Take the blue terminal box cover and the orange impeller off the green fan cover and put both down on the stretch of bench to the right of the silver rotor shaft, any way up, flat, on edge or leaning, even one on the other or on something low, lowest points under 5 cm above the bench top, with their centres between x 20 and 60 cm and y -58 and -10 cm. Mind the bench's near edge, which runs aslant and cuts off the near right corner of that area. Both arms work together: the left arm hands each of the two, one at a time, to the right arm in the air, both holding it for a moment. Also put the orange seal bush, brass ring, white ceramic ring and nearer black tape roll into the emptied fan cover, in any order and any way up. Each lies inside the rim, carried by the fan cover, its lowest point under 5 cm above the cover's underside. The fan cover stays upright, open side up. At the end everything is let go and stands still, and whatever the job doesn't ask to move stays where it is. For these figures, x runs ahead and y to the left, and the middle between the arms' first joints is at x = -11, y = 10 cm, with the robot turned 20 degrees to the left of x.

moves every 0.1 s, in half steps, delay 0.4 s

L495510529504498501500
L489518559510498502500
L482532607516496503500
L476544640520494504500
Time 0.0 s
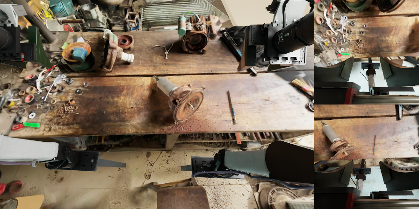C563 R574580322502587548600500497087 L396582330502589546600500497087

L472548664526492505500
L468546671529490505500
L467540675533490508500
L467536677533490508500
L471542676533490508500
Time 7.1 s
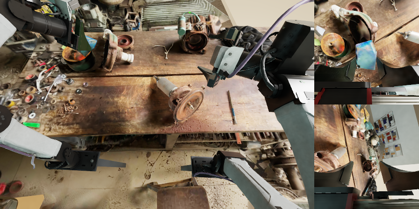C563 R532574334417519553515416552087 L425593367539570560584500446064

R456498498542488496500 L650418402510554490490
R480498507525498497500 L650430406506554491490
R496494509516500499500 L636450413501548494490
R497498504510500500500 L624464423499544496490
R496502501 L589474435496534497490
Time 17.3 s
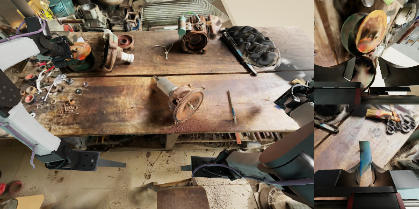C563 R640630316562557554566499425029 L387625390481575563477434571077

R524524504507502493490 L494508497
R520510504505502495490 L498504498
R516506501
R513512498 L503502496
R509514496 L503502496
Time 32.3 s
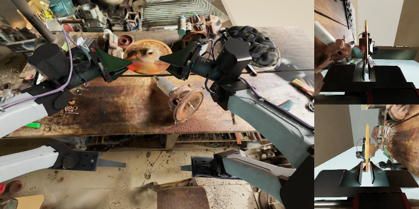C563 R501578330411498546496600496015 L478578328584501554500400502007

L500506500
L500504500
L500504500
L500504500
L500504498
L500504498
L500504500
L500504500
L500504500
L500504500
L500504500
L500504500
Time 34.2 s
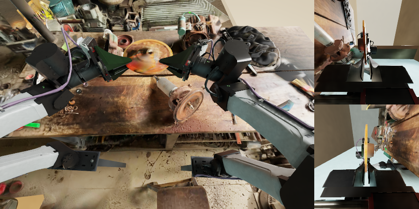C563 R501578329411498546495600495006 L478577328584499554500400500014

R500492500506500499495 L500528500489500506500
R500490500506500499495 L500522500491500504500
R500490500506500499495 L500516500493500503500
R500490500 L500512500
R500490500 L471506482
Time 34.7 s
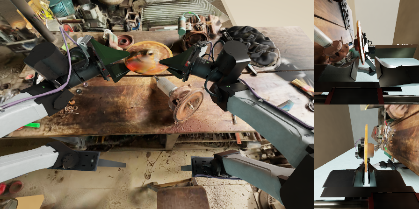C563 R501579329411499546495600493006 L478576328584497554498400498051

R500490500 L443500465
R500490500 L406508458501494514500
R500490500 L386528458498492530500
R532488514502516498495 L386560481494488554500
R564488526500530498495 L394582499491486570500
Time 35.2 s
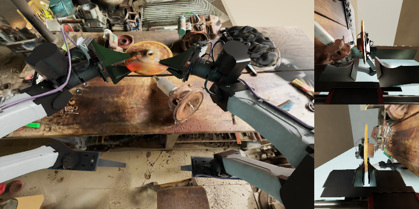C563 R501579329411499546496600494006 L476577327584500555500400500051

R612486543499550496495 L390590514490480586500
R650484558499568494495 L375598517492476596500
R667494564497578493495 L356608522491476604500
R671510564493580493495 L342616528486476609500
R668530562489578494495 L334616526478484608500
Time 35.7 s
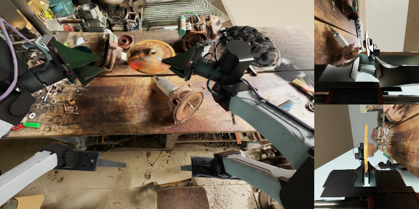C563 R506578331414500551496600494006 L452576326572514568521402497051

R668542558487578495495 L331614522471492602500
R670556550487576495495 L328604515462504595500
R669564544489574496495 L328596509455512589500
R668582539488570498495 L331588503448522582500
R666598539488568498495 L333586500443528575500
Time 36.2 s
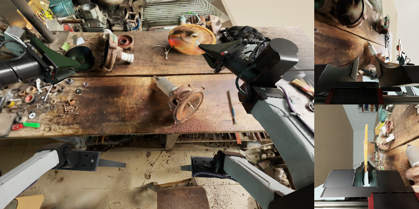C563 R538576344448503585498600496006 L423588332537549579572431509051

R662606536488564498495 L339598492435532565500
R659598532492564497495 L344608487431536556500
R640592524495556493495 L359626480425540541500
R621590518498548491495 L374640477422544526500
R588598510495536493495 L400642471425542510500
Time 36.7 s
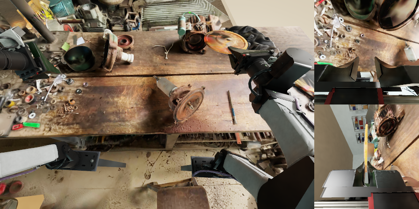C563 R570589353490514599496599486006 L389603337506579560596479519051

R564606504493526495495 L420638469429540499500
R543608496492518497495 L445608465442534493500
R534606494492512497495 L463584469453528491500
R526588493497508495495 L483550468467518492500
R520572493501506494495 L495530471477512492500
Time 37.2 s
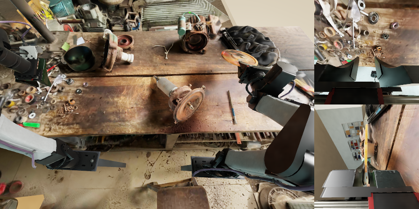C563 R594614358521529593489596473006 L364626339496597524600504502051

R513544494508504491495 L502522470481506492500
R511526496512504492495 L503520472483504493500
R507508495512504492495 L505520474483504493500
R506504491509502494495 L505520474483502493500
R502502488507502495495 L504520476485502493500
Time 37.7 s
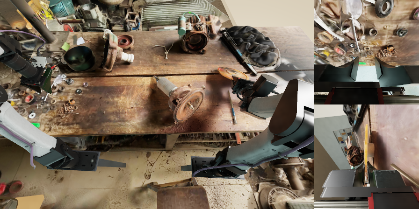C563 R598638358525542587484591461006 L357636338498600507599503490051

R502502488507502495495 L503516482489502494500
R500502488507502497495 L502508488494500497500
R501502486507502497495 L503502494
R502500488
R503498494
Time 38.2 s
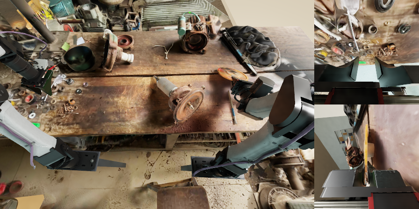C563 R599640359526539588486592463006 L357638336500600503599500489051

R502496498
R502496500
R500496500
R500496502
hold
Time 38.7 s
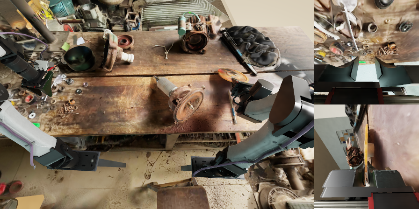C563 R599641357527537589487593465006 L357639335501600500599499488051

hold
hold
R500498502500500500540 L499528496500500500482
R500498502500500500540 L495556493500500500482
R498504500498500502540 L492572497502500500489
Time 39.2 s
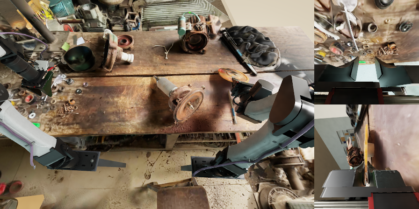C563 R599640357528536589487593466006 L357639335501600500599499488051

R495524493489500506532 L486572508506500503500
R494532491484500507528 L482562519508500503500
R494536491484500509514 L484556521508502503500
R486526467484500509500 L486538520509502504500
R480514443484500507500 L489524516508502503500
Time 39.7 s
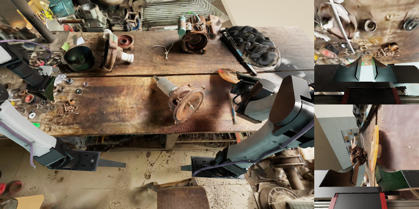C563 R600636359529529591491596473055 L359646331503600496599496489034

R473498424486500508500 L489514514508502503500
R471494415486500508500 L492510513506502503500
R474482432482498509500 L492510511
R475476447475496512500 L494510509
R479470459469496515500 L494510509
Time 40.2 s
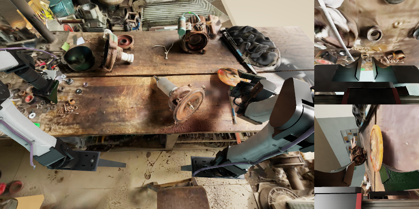C563 R599635357529530591490595471076 L358652332502600497599497489034

R482474466460496517500 L497508506
R483484470456496518500 L498506502
R482496466454496520500
R482522466454498520500
R482536466458498521500
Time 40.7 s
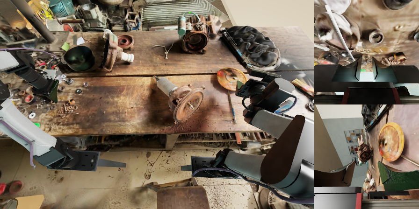C563 R597615347531526591492597475076 L357653334501600500599499488034

R483550468462498517500
R487554473469498515500
R488550475476498510500
R491542480480498507500
R493536482483498505500
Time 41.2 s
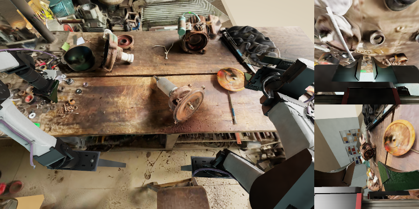C563 R597603347529535589488594467076 L356654334501600500599499488034

R493534482483498505500
R495530485485498505500
R494522489489498504500
R495514493493498503500
R496506497
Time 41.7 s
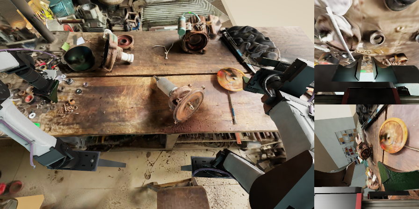C563 R596606345528543586485590460076 L356654334501600500599499488034

hold
hold
R500496502
R500496502
hold
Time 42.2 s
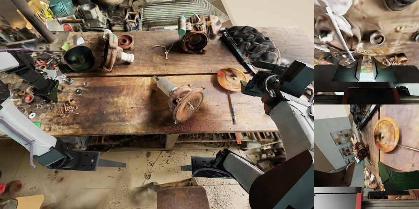C563 R595610343526549583484587454076 L356654334501600500599499488034

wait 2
L500500500500500500466
L500500500500500500466
L500500500500500500476
L500500500500500500476
L500500500500500500476
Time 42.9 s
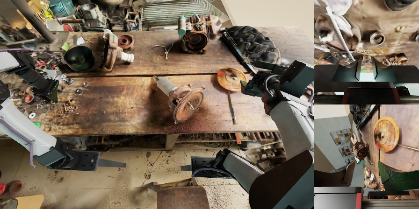C563 R595610343526549583484587454076 L356654334501600500599499488029

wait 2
L500468500
L502436502
L513400531512496500490
L520368567524492502490
L536356602540486503490
L556348624549482501490
L572358637555482498490
L575366644558480496490
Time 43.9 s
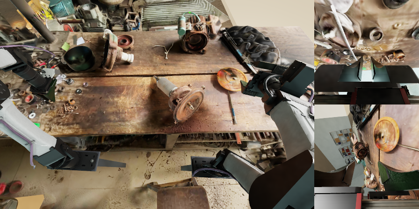C563 R595610343526549583484587454076 L356649335501600499599499489024

L574390650558478496490
L572408658558478496490
L571440668554480496490
L566470679554480496490
L562488682551480497490
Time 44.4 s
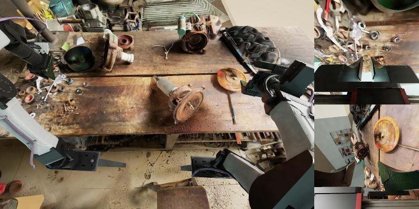C563 R595610343526549583484587454076 L362631355497598521600504496024

L559488684553480500490
L552488682553480502490
L544492677553482502490
L527520639538484501490
L513546606524488500490
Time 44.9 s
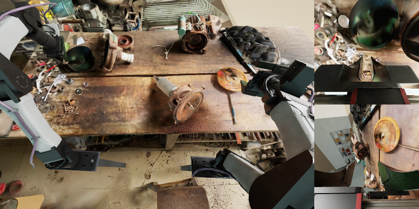C563 R595609343526548584484588454076 L377627383496590544600501507025

L503554574516490501490
L501548561514494501490
L503526551516496501490
L503508551518496501490
L503488549520498502490
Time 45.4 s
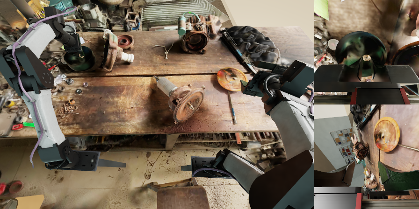C563 R595609343526548584484588454076 L384640404492585552599500514025

L504476545520498502490
L504476543520498502490
L504476542520498502490
L504476542520498502490
L505478540518498501490
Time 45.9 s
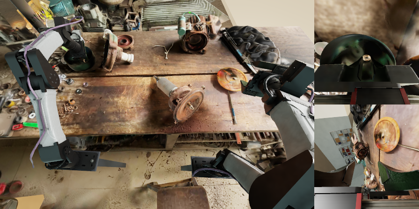C563 R595609343526548584484588454076 L383650406492586550599500516025

L506480532514498503490
L505484525510500502490
L507484518508500501490
L504486511
L499490504
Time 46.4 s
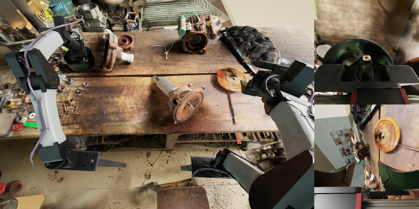C563 R595609343526548584484588454076 L383650408492584554599499517025

L498492500
L498492500
L498492500
L498492500
L498496498
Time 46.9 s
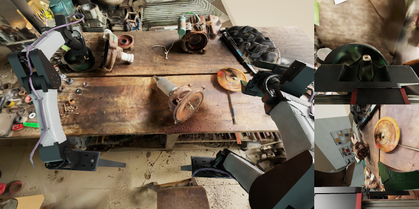C563 R595609343526548584484588454076 L384649411491582557599499517025

L499498496
L499498496
L499498496
L499498496
L498498498
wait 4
L500498498500500500514
L500498498500500500511
L501498496500500500510
hold
hold
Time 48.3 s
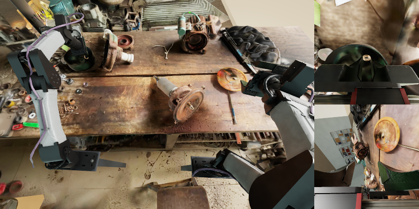C563 R595609343526548584484588454076 L384648411491582557599499517025

hold
L501464496504500501500
L501428496510500502500
L497380485513504505500
L493346472515506505500
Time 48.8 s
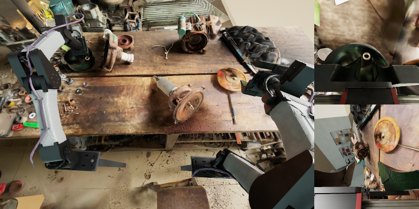C563 R595609343526548584484588454076 L384649411491582557599499517035

L472364432503520507500
L457404392486534510500
L435462356466544510500
L428500340453552510500
L433518333448558509500
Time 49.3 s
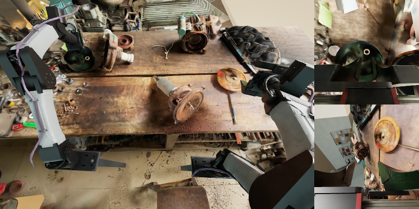C563 R595609343526548584484588454076 L384634409490578561599500515035

L444516329446562506500
L451506328448564505500
L451496326451566503500
L449494324451566503500
L449496324451566503500
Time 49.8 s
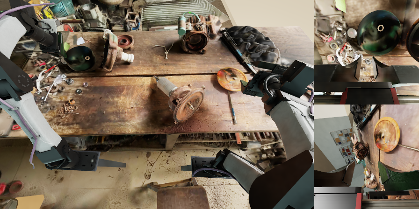C563 R595609343526548584484588454076 L369625384495588547599510493035

L449504324451562501500
L445512323451560503500
L442528329459550503500
L441542334465542502500
L447554356476530500500
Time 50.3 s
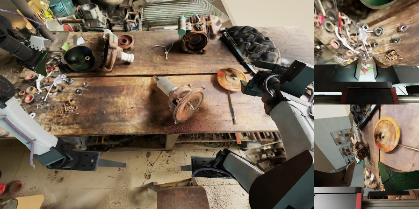C563 R595609343526548584484588454076 L355624355500597522591509459035

L448560387489522502500
L457552427498518502500
L464538453502514502500
L475518481503512505500
L487506492502510502500
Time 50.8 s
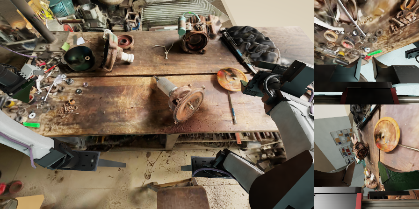C563 R595609343526548584484588454076 L344632323503600500580497440035

L497498495502506500500
L501498494
L503498492
L504498491
L504500491
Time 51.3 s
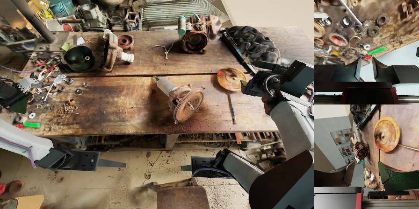C563 R595609343526548584484588454076 L338639315501600500577499436035

L506500491
L507500493
L507500495
L507500495
L507500495
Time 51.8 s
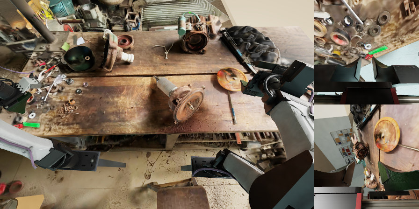C563 R595609343526548584484588454076 L337639315500600501576500435035

L507500495
L505500497
hold
hold
hold
hold
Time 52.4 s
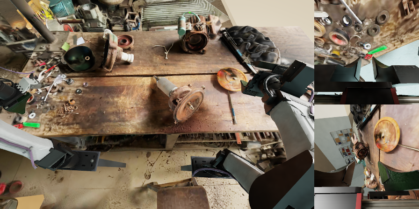C563 R595609343526548584484588454076 L338639314501600500576499435035

hold
L502526502500500500506
L504554503500500500506
L503570505500500502505
L493570515
L484562521507500507500
L482560521505500507500
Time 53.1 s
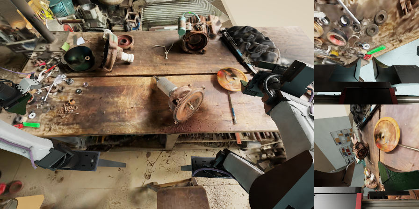C563 R595609343526548584484588454076 L339640313503600499576497435039

L484550519
L487540518
L487532514
L490530512
L492530511
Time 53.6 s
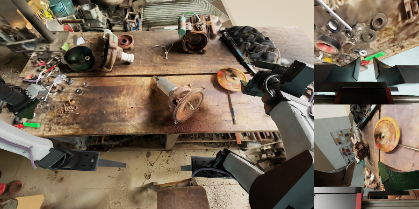C563 R595609343526548584484588454076 L340648312502600499576498435041

L495526507
L497514506
L499504504
L499502504
L499502504
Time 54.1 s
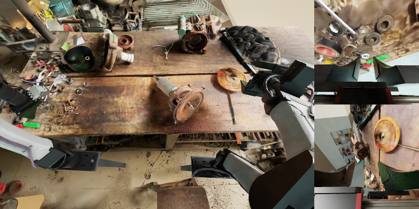C563 R595609343526548584484588454076 L339652313502600500576498435041

hold
hold
hold
hold
hold
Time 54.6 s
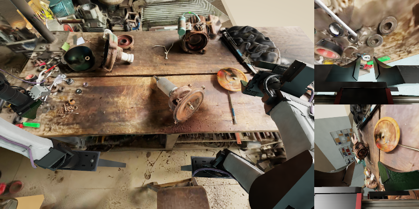C563 R595609343526548584484588454076 L339652314501600500576499435041

L506500499
L511500498
L511502498
L511506498
L513506498
L511506498
L513504498
L513504498
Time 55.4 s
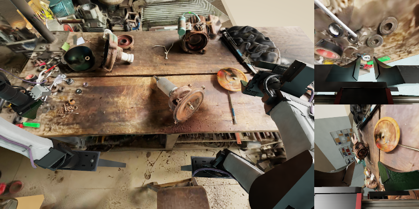C563 R595609343526548584484588454076 L339652314500600499576499435041

L513504498
L513504498503500494500
L513504498503500494500
L513506498503500494500
L513504498503500494500
L513504498503500494500
L513504498
L513504498503500494500
L513504498503500494500
L513498498503500494493
L513492498503500494493
L513492496503500494495
L517494495501500492500
L517500495501500492500
L517506495501500492500
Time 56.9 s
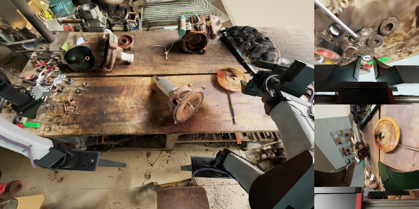C563 R595609343526548584484588454076 L338652314498600499576500435038

L517506495501500492500
L517504495501500492500
L517504495501500492500
L517504495501500492500
L517504495501500492500
L517504495501500492500
L517504495501500492500
L517504495501500492500
L515504495501500492500
L517504495501500492500
L517504495501500492500
L515504495501500492500
L515504495501500492500
L509502498501500492465
L500502500501500492465
L504502499499500492472
L506502499499502492472
L508484501499502492472
L508468501501502492490
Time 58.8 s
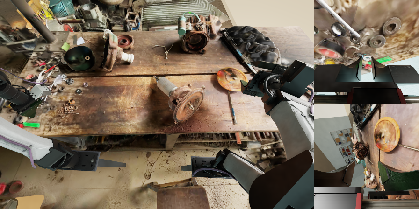C563 R595609343526548584484588454076 L338652314497600499576502435028

L517434519504498491490
L526400537508492491490
L531376583522476492490
L548370613534462490490
L561372629541450485490
L567380632544442482490
L566396638544440480490
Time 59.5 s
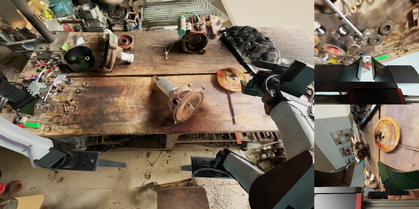C563 R595609343526548584484588454076 L339646318501600501577500437028

L567416645542440479490
L566444651539444479490
L560460660540446481490
L552472666541448485490
L545474675545450490490
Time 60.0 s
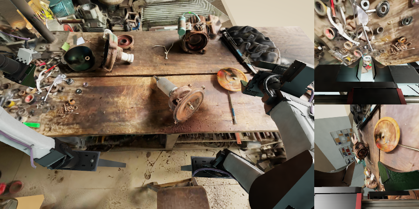C563 R595609343526548584484588454076 L349626345502596528591510460028

L542474681546452492490
L535472685547452497490
L529474682547452499490
L524478679545452500490
L509508646534460502490
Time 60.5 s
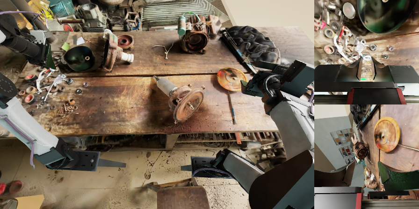C563 R595609343526548584484588454076 L364626371503590542599502487028

L495534617522468502490
L480554576511476504490
L471556556507482505490
L472534540509488508490
L474510540515492509490
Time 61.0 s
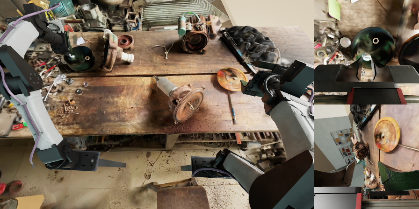C563 R595609343526548584484588454076 L375633400497583555600498508028

L476480542519494510490
L477478536517494509490
L478480531513494508490
L478478529515494509490
L478478529515494509490
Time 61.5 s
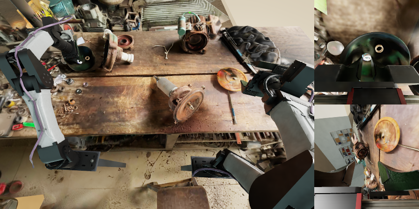C563 R595609343526548584484588454076 L375649404495586551599496515028

L478478529513494508490
L481480523511496506490
L487482518509496506490
L490482512508498503490
L494484509
